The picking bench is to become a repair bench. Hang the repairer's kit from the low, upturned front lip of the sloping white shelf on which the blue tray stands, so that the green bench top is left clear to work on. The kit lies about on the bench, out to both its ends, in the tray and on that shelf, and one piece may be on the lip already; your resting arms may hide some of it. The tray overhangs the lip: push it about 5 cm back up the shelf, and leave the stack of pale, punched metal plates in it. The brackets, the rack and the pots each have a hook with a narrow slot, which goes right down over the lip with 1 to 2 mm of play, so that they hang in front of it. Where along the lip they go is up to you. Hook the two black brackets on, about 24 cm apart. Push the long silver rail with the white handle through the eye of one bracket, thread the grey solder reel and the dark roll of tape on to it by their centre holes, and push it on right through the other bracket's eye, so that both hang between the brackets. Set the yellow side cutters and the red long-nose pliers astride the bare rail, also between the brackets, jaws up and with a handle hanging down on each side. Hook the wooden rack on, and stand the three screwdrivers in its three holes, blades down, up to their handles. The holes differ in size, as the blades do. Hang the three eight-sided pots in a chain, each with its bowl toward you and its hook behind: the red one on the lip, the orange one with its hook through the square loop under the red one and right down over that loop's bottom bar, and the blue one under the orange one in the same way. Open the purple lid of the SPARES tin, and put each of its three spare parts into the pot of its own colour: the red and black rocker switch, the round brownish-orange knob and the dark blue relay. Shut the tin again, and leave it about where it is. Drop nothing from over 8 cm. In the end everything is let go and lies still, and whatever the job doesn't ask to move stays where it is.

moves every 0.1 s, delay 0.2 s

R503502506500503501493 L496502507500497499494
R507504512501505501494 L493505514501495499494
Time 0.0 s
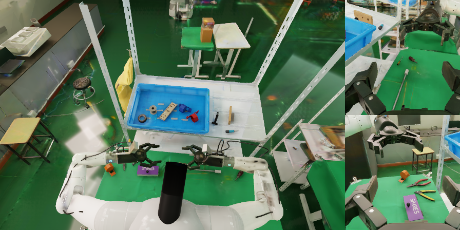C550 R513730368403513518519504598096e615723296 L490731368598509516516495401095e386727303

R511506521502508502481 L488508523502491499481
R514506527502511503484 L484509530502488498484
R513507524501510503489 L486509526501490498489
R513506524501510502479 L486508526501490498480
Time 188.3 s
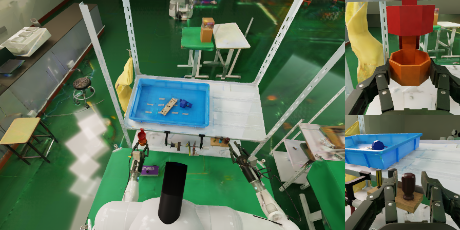C550 R600740395462487592593496537038e621717271 L453783424510495599599497490056e421761280

L501506504e498499509
L502507502e498499509
L501506502
L500505501
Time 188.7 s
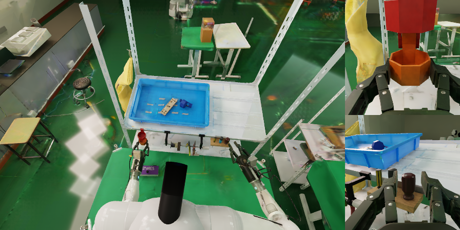C550 R600740395462487592593496537038e621717271 L454785425510495599599497490056e422761283

L501503501
L502501500
hold
hold
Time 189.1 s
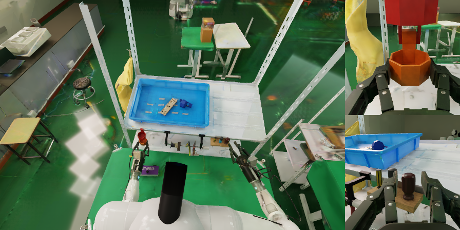C550 R600740395462487592593496537038e621717271 L453787426510496599599497490056e422761284

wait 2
L501500500500500500514
L501500500500500500513
L501500500500500499511
hold
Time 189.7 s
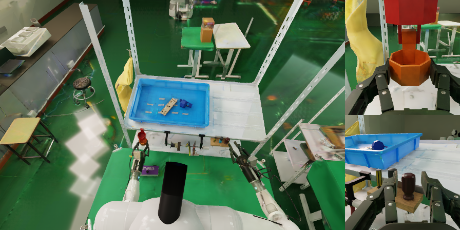C550 R600740395462487592593496537038e621717271 L454787426509496599599497490064e422761284

hold
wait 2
L500501498
L500501495
L499502485
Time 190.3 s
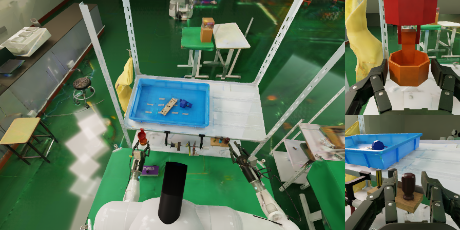C550 R600740395462487592593496537038e621717271 L454786426509495599599496490067e422761283

L498501477
L499496471501502501500
L501490469503504500500
L511476471506509498492
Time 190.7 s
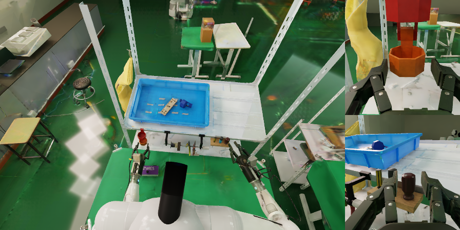C550 R600740395462487592593496537038e621717271 L454786418510495599599496489067e419760279

L519462474508513497492
L524448477509519496492
L527444478508523494500
L527442483506525495500
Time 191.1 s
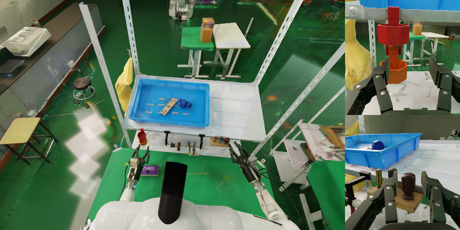C550 R600740395462487592593496537038e621717271 L461772406528484595595490471059e407753277

L529443486503527496500
L529451499500526500500
L529458509499523503500
L530466520498519505500
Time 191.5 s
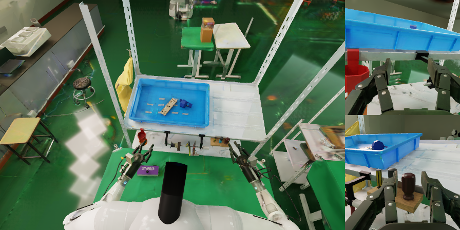C550 R600740395462487592593496537038e621717271 L472749401559477577576484437058e391738288

L531471527497517507500
L530473532496514509500
L530472532496512510500
L530472532496510510500
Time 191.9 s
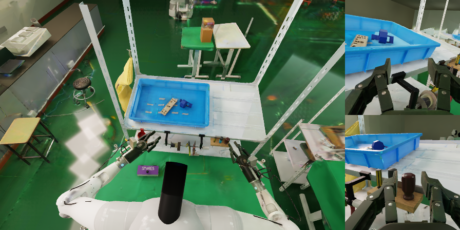C550 R600740395462487592593496537038e621717271 L486736410578486560558483421058e386723306

L531472533496508511500
L532474536496505512500
L531477539496502513500
L529489547496496514500
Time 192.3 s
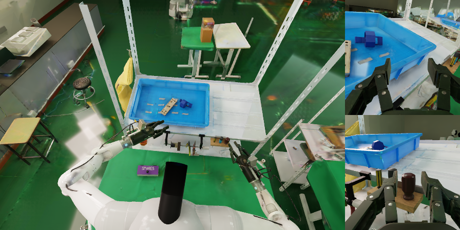C550 R600740395462487592593496537038e621717271 L499725423586502551551483415058e390707324

L527498554497492515500e529459536
L526506557498487514500e536462535
L525508561501484514500
L524510555503483512500
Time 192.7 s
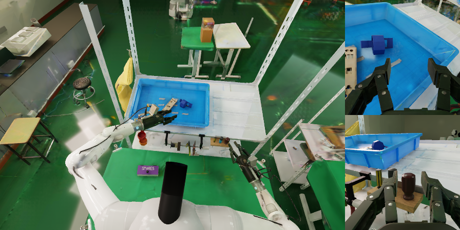C550 R600740395462487592593496537038e621717271 L510723444577522560563488423058e402689339

L523506550505483511500
L517506534504487507500
L512502521504492504500
L502502511502495502500
